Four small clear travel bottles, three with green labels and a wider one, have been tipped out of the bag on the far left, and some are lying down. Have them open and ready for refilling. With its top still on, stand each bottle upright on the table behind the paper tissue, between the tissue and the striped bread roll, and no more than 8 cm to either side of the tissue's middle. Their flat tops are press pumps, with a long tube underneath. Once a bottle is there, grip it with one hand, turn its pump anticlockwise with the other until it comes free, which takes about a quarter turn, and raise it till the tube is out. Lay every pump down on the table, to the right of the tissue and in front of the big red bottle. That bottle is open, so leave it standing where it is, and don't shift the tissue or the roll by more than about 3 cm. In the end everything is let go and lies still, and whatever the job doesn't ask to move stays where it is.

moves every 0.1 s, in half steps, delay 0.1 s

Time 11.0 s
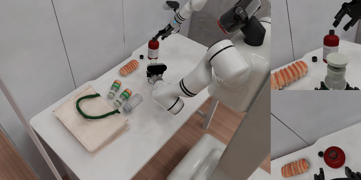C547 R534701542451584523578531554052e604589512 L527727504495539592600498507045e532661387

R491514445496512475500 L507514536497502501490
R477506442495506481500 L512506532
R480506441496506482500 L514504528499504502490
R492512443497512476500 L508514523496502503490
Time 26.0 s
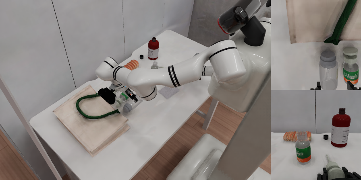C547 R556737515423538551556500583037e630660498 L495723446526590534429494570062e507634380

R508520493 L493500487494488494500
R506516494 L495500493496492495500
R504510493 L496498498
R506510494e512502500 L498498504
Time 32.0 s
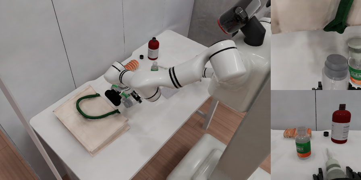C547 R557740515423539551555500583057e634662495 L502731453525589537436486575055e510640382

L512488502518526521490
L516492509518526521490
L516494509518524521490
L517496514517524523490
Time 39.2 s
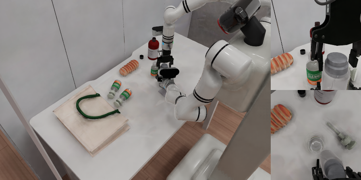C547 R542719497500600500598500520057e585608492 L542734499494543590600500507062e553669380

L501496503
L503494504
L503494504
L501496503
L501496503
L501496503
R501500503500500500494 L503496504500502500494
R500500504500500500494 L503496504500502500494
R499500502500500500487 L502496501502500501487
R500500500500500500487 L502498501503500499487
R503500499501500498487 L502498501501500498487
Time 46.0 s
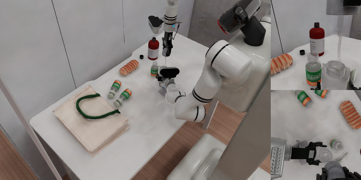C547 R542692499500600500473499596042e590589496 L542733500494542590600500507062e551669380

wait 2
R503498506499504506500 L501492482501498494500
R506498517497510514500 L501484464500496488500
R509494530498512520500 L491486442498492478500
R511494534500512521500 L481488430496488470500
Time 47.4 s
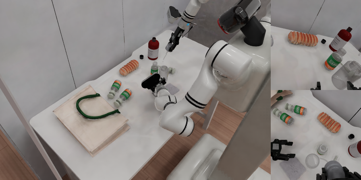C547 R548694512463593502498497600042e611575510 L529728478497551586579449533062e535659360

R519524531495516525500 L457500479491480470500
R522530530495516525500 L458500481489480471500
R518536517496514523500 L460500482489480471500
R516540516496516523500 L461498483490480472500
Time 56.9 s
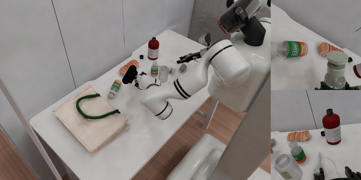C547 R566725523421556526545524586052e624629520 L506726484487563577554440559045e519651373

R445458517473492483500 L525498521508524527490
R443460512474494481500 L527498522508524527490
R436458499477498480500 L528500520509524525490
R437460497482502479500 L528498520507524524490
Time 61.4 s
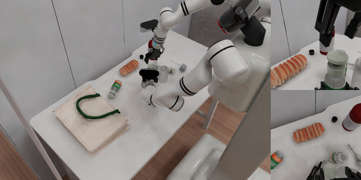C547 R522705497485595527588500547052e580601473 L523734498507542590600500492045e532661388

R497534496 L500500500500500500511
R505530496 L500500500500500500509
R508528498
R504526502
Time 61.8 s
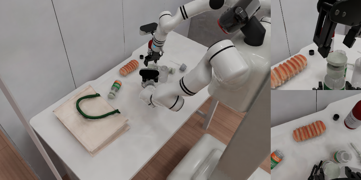C547 R521710496485595527589501546052e579606473 L523734498507542590600500492054e532661389

R504530500
R504524500
R506516501
R506516501
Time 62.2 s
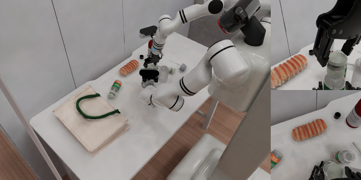C547 R521714496485595527589501546052e579610472 L523734498507542590600500492054e532661389

R503516504
R504518502
R506518501
R506512501
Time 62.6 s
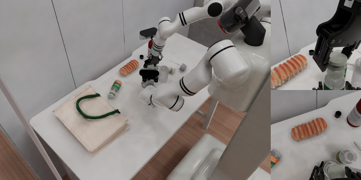C547 R521716496485595527589501546052e580613472 L523734498507542590600500492054e532661389

R505506503
R503502504
R503502504
R504502502
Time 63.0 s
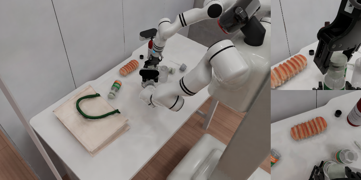C547 R521717496485595527589501546052e580614472 L523734498507542590600500492054e532661389

R505502503
R504502502
R503502504
hold
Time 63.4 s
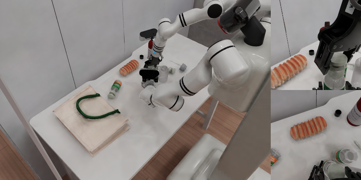C547 R521718496485595527589501546052e580614472 L523734498507542590600500492054e532661389

R504502502
R504502502
R504502502
R504502502
R503502504500500500494 L500500500500500500494
R503500504500500500494 L500500500500500500494
R500498504502500501487 L500500500500500500487
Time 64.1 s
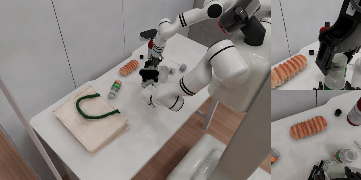C547 R522718496485595527589500547049e580614472 L523734498507542590600500492051e532661389

R498498504502500501487 L500500500500500500487
R498498504500500500487 L500500500500500500487
R501498503501500498487 L500500500500500500487
R500498504502500501487 L500500500500500500494
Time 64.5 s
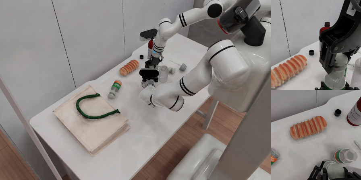C547 R522718496486595527589500547037e580614472 L523734498508542590600500492045e532661389

R498500504502500501494 L498502499500500500494
R500498504500500500494 L500500500500500500494
R498498504500482500494 L500500500500500500504
R498498504502466501504
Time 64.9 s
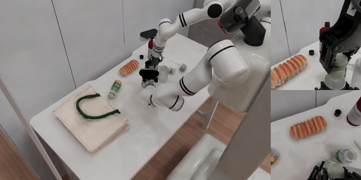C547 R522718496485595527587500549037e580613472 L523734498508542590600500492045e532661389

R498496504502460501500
R498494504500460500500
R498496504500462500500
R496496503499462502500
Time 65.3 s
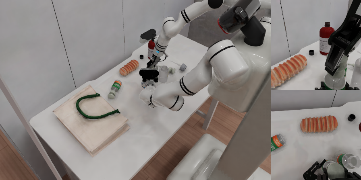C547 R522718496479595522570499572037e580606477 L523734498508542590600500492045e532661389

R496496503499462502500
R496496503499462502500
R496496503499462502500
R496496503498464504500
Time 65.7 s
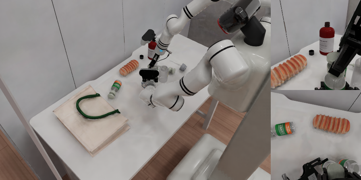C547 R522718496473595515545499590037e582603483 L523734498508542590600500492045e532661389

R496496503498464504500
R495496502499462502500
R495498502497464501500
R497498501497464501500
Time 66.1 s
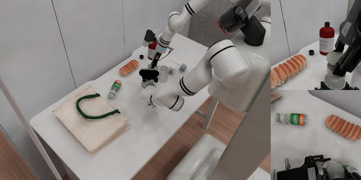C547 R522718496470595506516499599037e585603491 L523734498508542590600500492045e532661389

R497498501497464501500
R497498501497464501500
R499496502497466501500
R499496502497466501500
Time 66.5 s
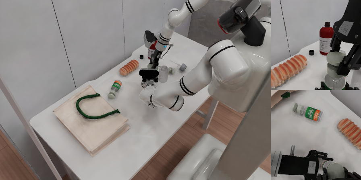C547 R522718496470595497486499599037e588607497 L523734498508542590600500492045e532661389

R498496499499464502500
R498498499499464502500
R498496499497464501500
R500496500497464501500
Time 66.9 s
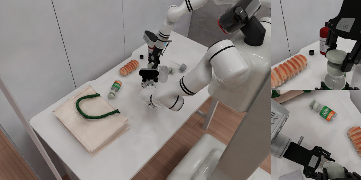C547 R522716496472595488458499591037e590611500 L523734498508542590600500492045e532661389

R500488500498482499500
R499478497
R498456499
R499438502
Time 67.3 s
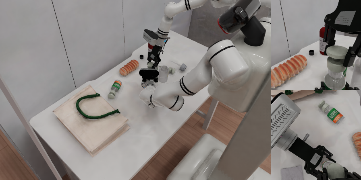C547 R522713495474595484448500585037e590612500 L523734498508542590600500492045e532661389

R497428505
R497434505
R499446506
R501458503 Le490494501
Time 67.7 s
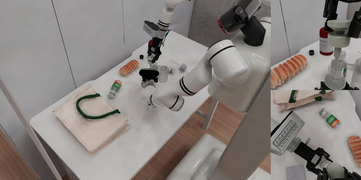C547 R522701495474595484447500585037e591603502 L523734498508542590600500492045e532661389

R500466500 Le490494501
R500470500 L491500500
R499476502 L491500500
R500480500 L494500499
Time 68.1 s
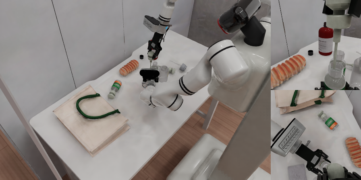C547 R522695496474595484447500585037e592598502 L524734498508542590600499491045e531660389

R500482500 L494500499
R500482500 L494500499
R500482500 L494500499
R500484500 L494500499
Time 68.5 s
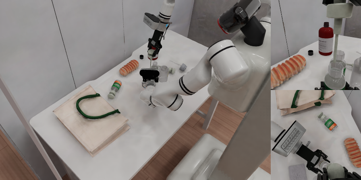C547 R522692496474595484447500585037e593596502 L523734498508542590600499491045e531660389

R500490500 L494500499
R500494500
hold
hold
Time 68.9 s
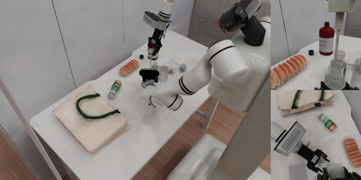C547 R522690496474595484447500585037e593595502 L523734498508542590600500492045e531660389

hold
R500498500500500500507 L500500500500500500518
L500500500500500500518
L500500500500500500514
hold
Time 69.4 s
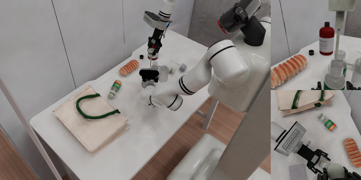C547 R522690496474595484447500585037e593595502 L523734498508542590600500492059e531660389

hold
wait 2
R510500510500506504500 L498492483498496495500
R520498522501512510500 L497484464500492488500
R529498539502516513500 L484484446497486480500
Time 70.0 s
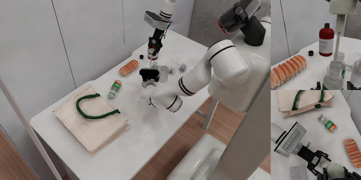C547 R523690495472595484450499586037e595593504 L523732497508541591600497493062e530660386

R527496542503516515500 L476486436495480472500
R531496542503518515500 L468486446496478470500
R535496544500520516500 L465494456493476471500
R538498546499520518500 L466494467493476471500
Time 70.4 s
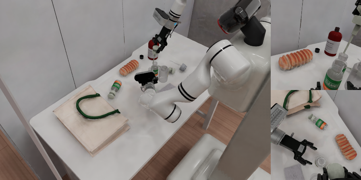C547 R529690502461591489461494592037e605585511 L519728487504543590597477507062e526657374

R542500548499522518500 L469494474494476469500
R545502547499522518500 L466498479494476469500
R544502549499522518500 L466500483494478469500
R548508549498522520500 L466500488493478471500
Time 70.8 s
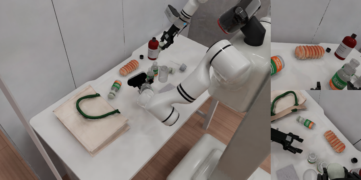C547 R538690512449586496477491597037e615580515 L513727482498546589586456525062e524654369

R548512545497522521500 L467496493495478472500
R548518538496522520500 L469498494495476472500
R547520535496522520500 L469500494495476472500
R551526532498522520500 L470498497495476472500
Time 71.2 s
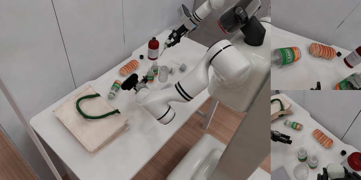C547 R547693521437577503493490599037e619580517 L506727480494551586569440541062e520651369

R556530531499524518500 L470498497495476472500
R555534524498522515500 L471496498495476472500
R560538524498524515500 L472498496495476472500
R564542521501524514500 L472496496495476472500
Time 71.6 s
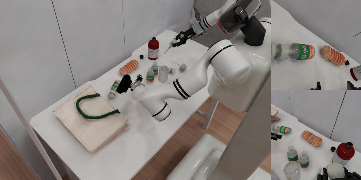C547 R557698527428568514510489599037e623589522 L500727479490556582545429554062e516647370

R566546516501524514500 L472498496495474472500
R565546511500524516500 L471496498494474474500
R563548505500524516500 L472498496494474474500
R559548501498524515500 L471496498496474475500
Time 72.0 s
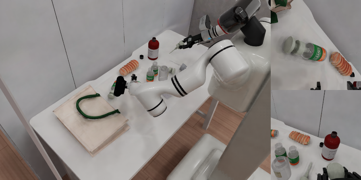C547 R568705532424558528527489596037e629606526 L494727478486562577518425563062e513644372

R557550495498522515500 L474498497496472475500
R554552493500520516500 L474496497495472477500
R553554491498520517500 L476496498495472477500
R546554487496520516500 L477496496496472475500
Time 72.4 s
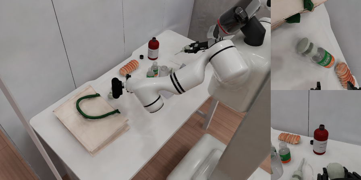C547 R578712533423550539541492591037e637624525 L489727477483567572494426567062e511641374

R540554486498518515500 L479496497496472475500
R528554483498514515500 L477496496493470476500e501502510
R520554484498512512500 L480496498493470476500e502506513
R516542484499506506500 L491504495494470474500
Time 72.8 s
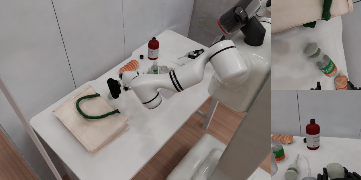C547 R585722532423541549553498585037e645642518 L483726476480573566467432565062e510640376

R515532481 L489504494495470477500
R514526483 L486496501496472477500
R515528485 L489498499495472477500
R515530485 L488494500495470477500
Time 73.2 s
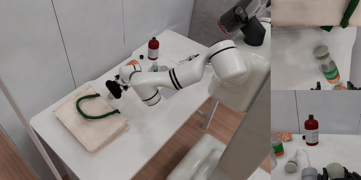C547 R588729530423538551555500583037e647650511 L479726474480580557439444556062e509639380

R515534485 L488496500494470478500
R509524487 L496498503498482487500
R507520488 L500496504499486490500
R507522488 L498498499496482486500
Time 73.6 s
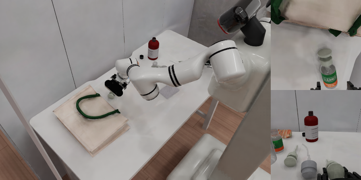C547 R590733529423538551555499583038e648653508 L476726473480584551423455545062e508638384

R509524489 L496496500497482489500
R506518489 L500498504499490493500
R505516491 L501500503498492495500
R505518491 L501498503499490493500
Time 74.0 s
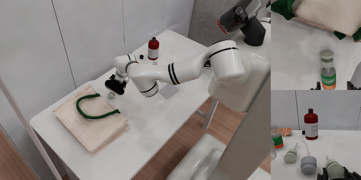C547 R591736529423538551555499583038e649655506 L475725473481586547416460537062e508637386

R506520489 L501498503499490493500
R504522489 L500500500498488492500
R503516490 L504500502498494495500
R503508490 L503498506
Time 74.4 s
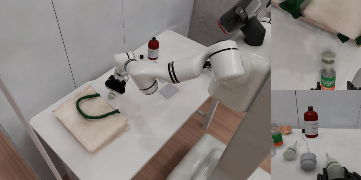C547 R591738528423538551555499583038e649657504 L474725472481588544411466530062e508636388

R502506492 L504500505
R504504493 L505500503
R502504492 L505500503
R503504495 L504502502
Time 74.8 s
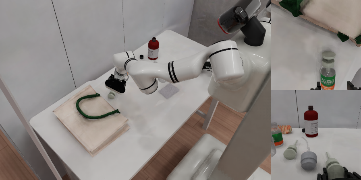C547 R591739528423538551555499583038e649657503 L474725472481588544411466530062e508636389

R503504495
R503504495
R501504494 L504502502
R501504494 L504502502
R501504494
R501504494
R502502496
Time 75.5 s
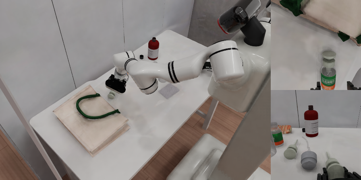C547 R591739528423539551555500583037e649657503 L474725473482588544411466530062e508636389

R502502496
R502502496
R502502496
R502502496
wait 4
R498500499500500500514 L497518510
R498500499500500500513 L494536519
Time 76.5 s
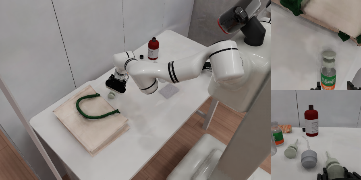C547 R592739527423539551555500584037e649657503 L475725473482588544411466530062e508636389

R498500499500500500509 L499540527
L502532529
L503524524
L503520520
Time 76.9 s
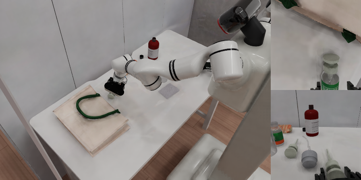C547 R592739527423539551555500584049e649657503 L472733476481588544411466530062e512639397

L502516517
L501512514
L501510514
L503506511
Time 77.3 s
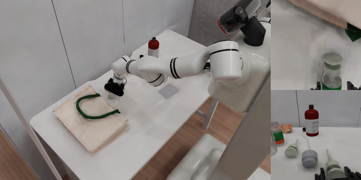C547 R592739527423539551555500584049e649657503 L472737478481588544411466530062e515641403

L504506509
L500508509
L499508511
L505502512
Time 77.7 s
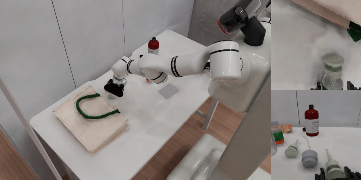C547 R592739527423539551555500584049e649657503 L471739479481588544411466530062e517641406

L506498510
L501498503
hold
hold
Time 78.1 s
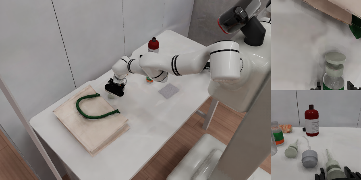C547 R592739527423539551555500584049e649657503 L472739480482588544411466530062e518641408

hold
L499498502499500502460
L499500502499500502460
L498500499500500500460
L498500499500498500460
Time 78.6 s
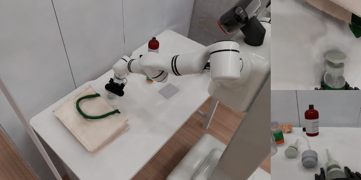C547 R592739527423539551555500584049e649657503 L472739480481588544411466530045e518641408

L500500500500498500460
L500500500500500500460
L498484499502510505490
L498470499503520511490
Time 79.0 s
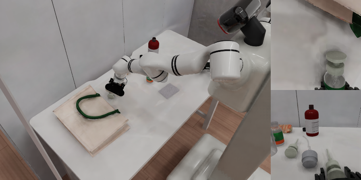C547 R592739527423539551555500584049e649657503 L473738481482588545411466531045e517641407

L495466493504526518490
L498472487504526523490
L505476491505528523490
L506480494505528523490
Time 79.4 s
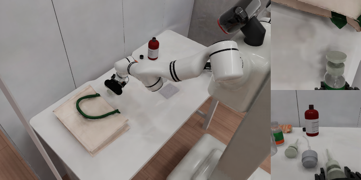C547 R592739527423539551555500584049e649657503 L475732482480583551424454546045e513641396

L508486493504528525490
L512488495504528525490
L514492496504528525490
L514492496506528526490
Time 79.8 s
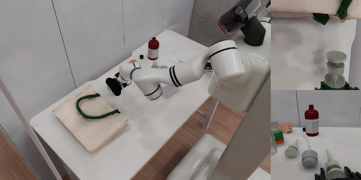C547 R592739527423539551555500584049e649657503 L478729482478578559445440558045e512642387

L518496496504528525490
L519498495504526525490
L520496497506526526490
L523498496504528525490
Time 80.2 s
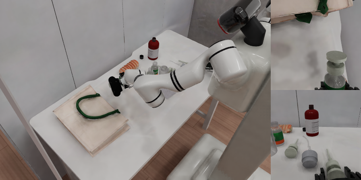C547 R592739527423539551555500584049e649657504 L482728482476571566470430564045e513645380

R500478500494496499500 L529502498504526525490
R500456500486494497500 L527496501506526526490
R491440511481490494500 L532500500504526525490
R483436514477486492500 L531500501504526525490
